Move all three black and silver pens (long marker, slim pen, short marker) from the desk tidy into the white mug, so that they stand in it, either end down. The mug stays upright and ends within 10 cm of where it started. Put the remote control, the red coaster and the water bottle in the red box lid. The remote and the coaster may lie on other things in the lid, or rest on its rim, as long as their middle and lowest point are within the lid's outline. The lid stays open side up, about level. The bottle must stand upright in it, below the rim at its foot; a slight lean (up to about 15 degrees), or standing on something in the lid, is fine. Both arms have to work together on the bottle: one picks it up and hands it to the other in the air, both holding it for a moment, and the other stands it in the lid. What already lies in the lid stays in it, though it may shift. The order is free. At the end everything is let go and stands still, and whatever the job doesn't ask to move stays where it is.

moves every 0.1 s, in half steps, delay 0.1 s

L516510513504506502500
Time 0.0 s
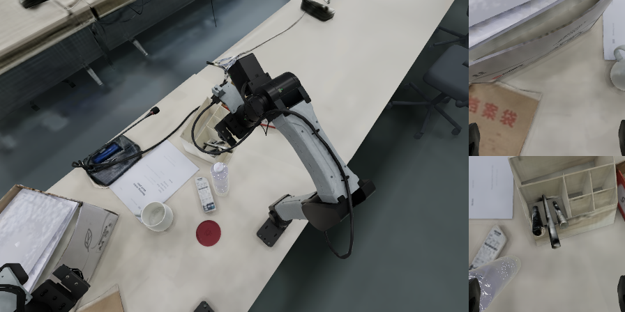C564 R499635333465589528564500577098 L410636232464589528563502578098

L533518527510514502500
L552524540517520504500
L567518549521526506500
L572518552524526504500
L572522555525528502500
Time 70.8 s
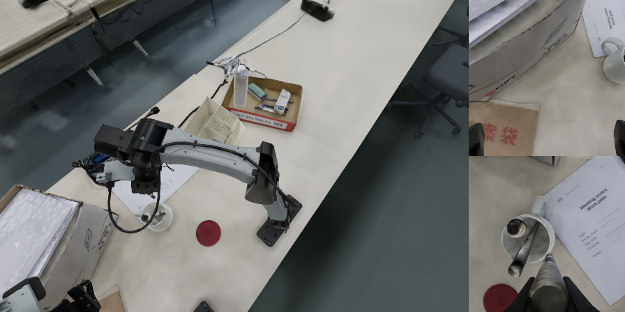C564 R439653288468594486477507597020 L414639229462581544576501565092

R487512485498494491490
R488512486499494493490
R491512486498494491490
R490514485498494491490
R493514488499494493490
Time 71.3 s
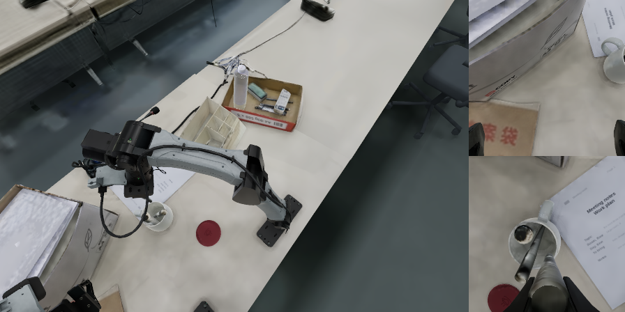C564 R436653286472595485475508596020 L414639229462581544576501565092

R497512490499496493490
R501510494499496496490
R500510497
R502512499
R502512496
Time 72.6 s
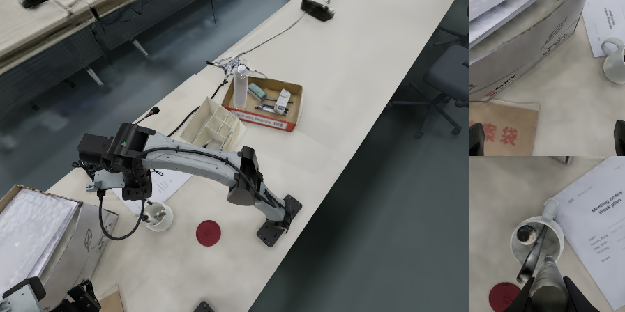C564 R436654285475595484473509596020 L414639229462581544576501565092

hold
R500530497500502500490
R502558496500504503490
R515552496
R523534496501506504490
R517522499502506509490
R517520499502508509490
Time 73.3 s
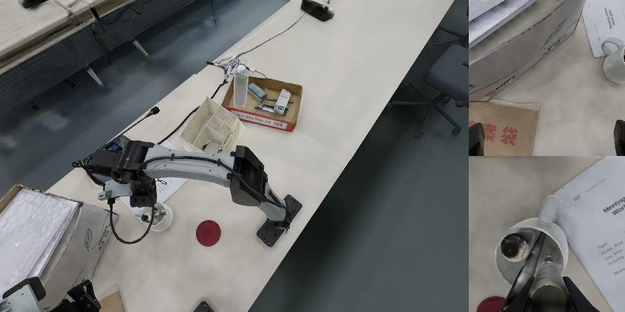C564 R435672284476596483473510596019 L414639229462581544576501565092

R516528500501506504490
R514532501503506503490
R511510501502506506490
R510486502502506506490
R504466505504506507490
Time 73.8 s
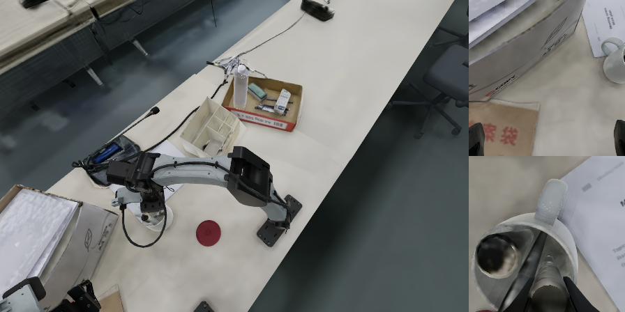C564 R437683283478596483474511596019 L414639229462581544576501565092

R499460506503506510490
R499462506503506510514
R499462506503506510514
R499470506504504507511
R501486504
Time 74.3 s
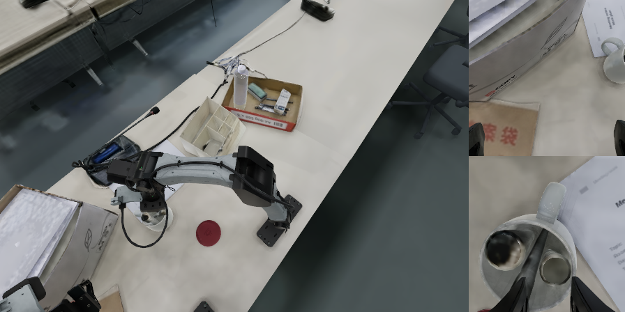C564 R437678283473595484475509596032 L414639229462581544576501565092

R501500504
R501504502
R512470498500498497500
R522436495499494496500
R528402493500496497500
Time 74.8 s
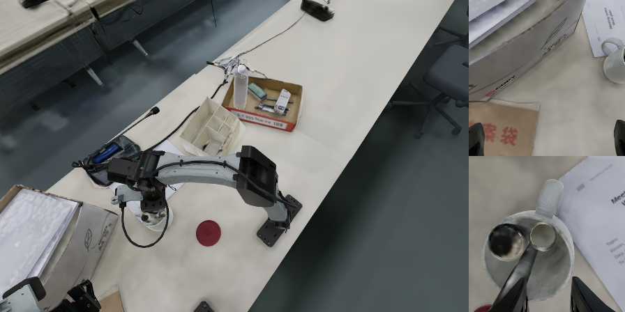C564 R441677283479597484476511597032 L414639229462581544576501565092

R521380491504496505500
R537424485505498503500
R550472482508500501500
R570516481508502491500
R574542483508504485500
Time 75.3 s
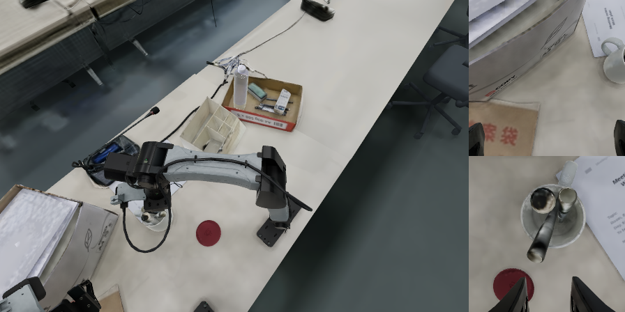C564 R451664279481597487475508596032 L414639229462581544576501565092

R568550485508506485500
R568550485508506488500
R567548483508506488512
R567550486508506488512
R564552486508506488506
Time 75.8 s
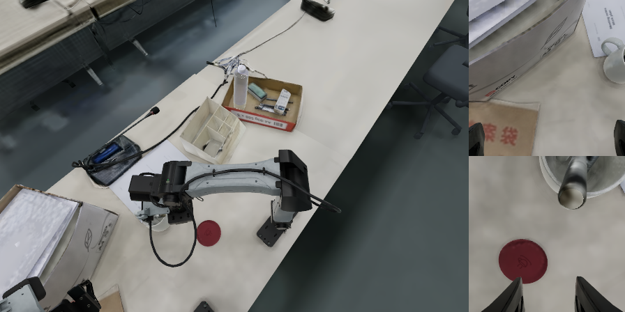C564 R466675275489599492477506597043 L414639229462581544576501565092

R562558487508506488527
R559560487508506488527
R558562488507506486513
R551564489507506489528
R541562490507506489528
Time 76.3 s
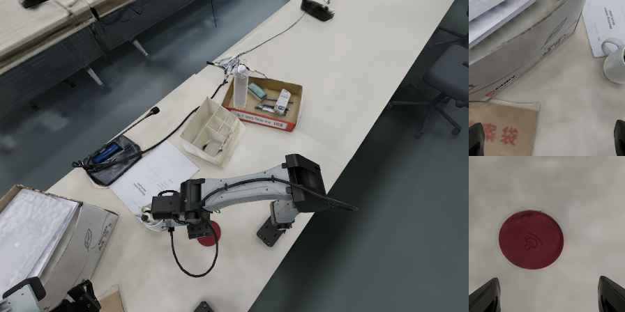C564 R478687271497600496479503598085 L414639229462581544576501565092

R535556492505506491513
R529546494505506493500
R523536496503504495500
R513530497
R506526498
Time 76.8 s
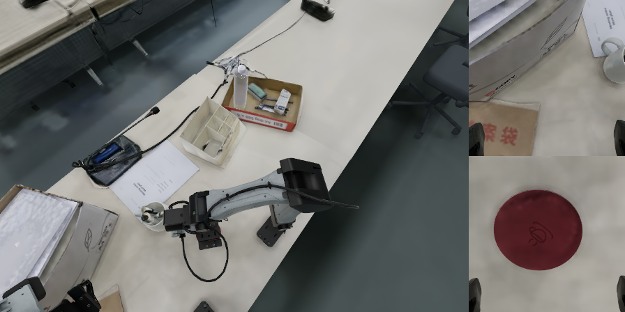C564 R483696269501600499482501598097 L414639229462581544576501565092

R506524498
R507524499
R507526499
R506526498
R509528498502500493500
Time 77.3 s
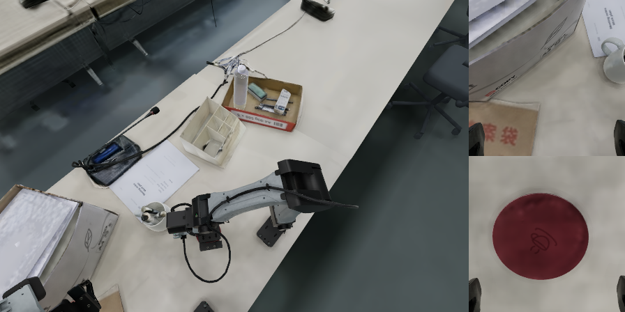C564 R483699269499600499482501598097 L414639229462581544576501565092

R507526499502500493500
R508522501504500492500
R508518504504500492500
R508518504502500493500
R508516504502500493500
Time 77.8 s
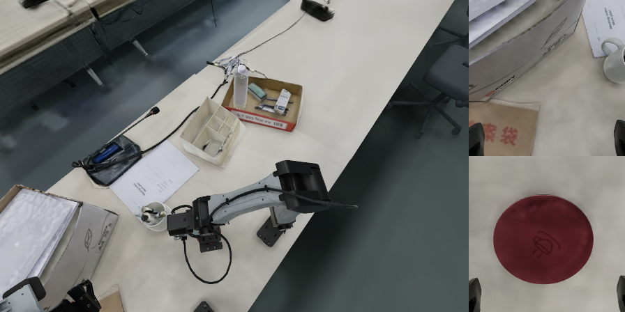C564 R483700268499600499482501598097 L414639229462581544576501565092

R508516504502500493500
R505512503
R504508502
R501504502
hold
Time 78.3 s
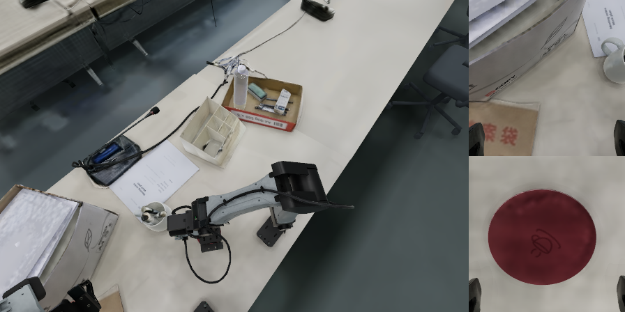C564 R484702268502600500482501598097 L414639229462581544576501565092

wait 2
R499506498
R500512497
R502514496
R503514495
R502514493
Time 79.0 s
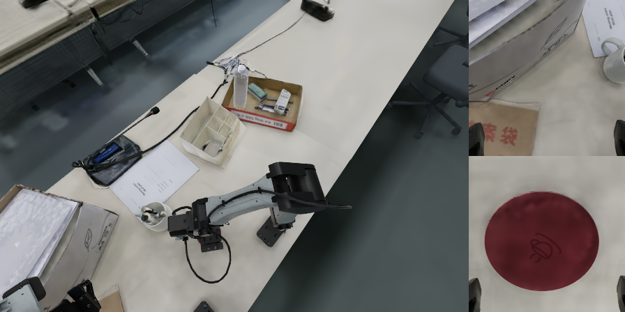C564 R484704268501600500482501598097 L414639229462581544576501565092

R503514495
R503512495
R503512495
R502506496
R503504497
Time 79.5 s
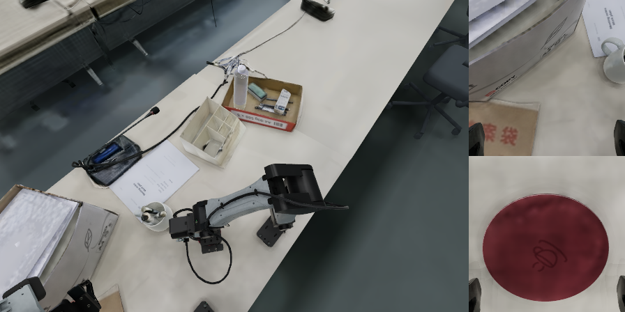C564 R485707267502600500482501598097 L414639229462581544576501565092

hold
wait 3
R500504497
R499512498
R500514500
R503514500
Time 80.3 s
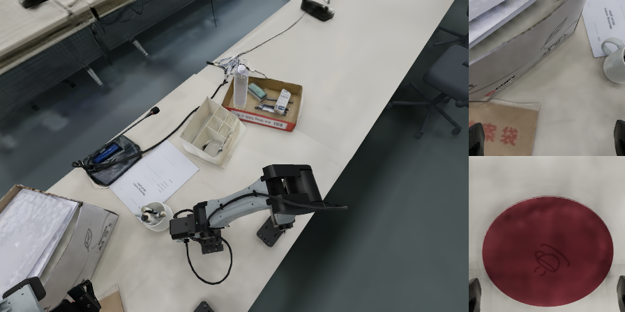C564 R484709267501600500482501598097 L414639229462581544576501565092

R503514500
R506514501500498497500
R510514502501498494500
R511512501501500494500
R500500500500500500500
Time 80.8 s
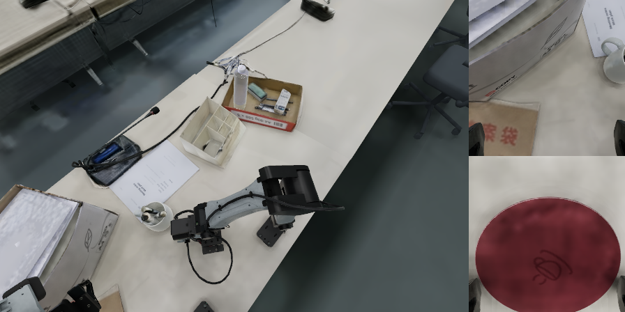C564 R485710267501600500482500598097 L414639229462581544576501565092

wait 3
R506504501500500497500
R510508502501500494500
R513512503502500493500
R515514503501500492500
R515512503501500492500
R515512503499500493500
R515512503499500493500
R515512503499500493500
R515512503499500493500
R515512503499500493500
R515512503499500493500
R515512503499500493500
R515512503499500493460
R515512503499500493460
R515512503501500492460
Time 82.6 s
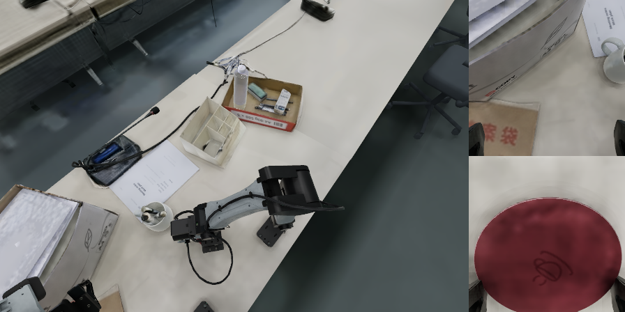C564 R485710267501600500482500598089 L414639229462581544576501565092

R515512503501500492460
R515512503499500493460
R515476503499500496490
R515440503499500498490
R506426501
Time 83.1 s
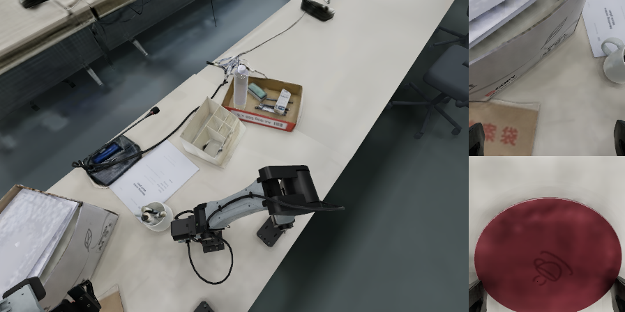C564 R489709268508600502482500598089 L414639229462581544576501565092

R475418495493500516490
R466440494493500516490
R478460495495500512490
R482472497496500508490
R485474497496500508490
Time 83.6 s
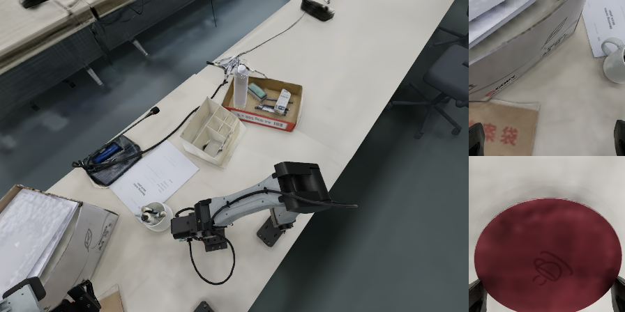C564 R488702268504600501482500598089 L414639229462581544576501565092

R482474497496500508490
R482474497496500508490
R483478496496500508490
R490486498497500505490
R497494500
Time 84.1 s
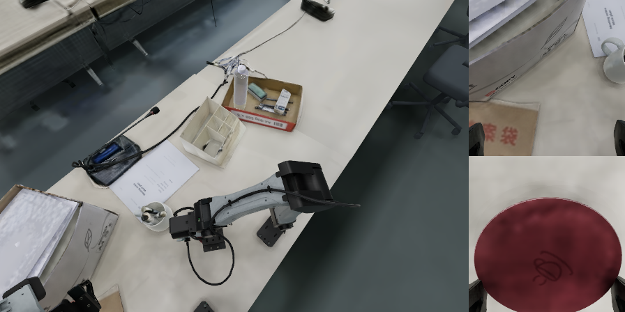C564 R486699267501600500482500598089 L414639229462581544576501565092

hold
hold
hold
hold
R513494525501508502490
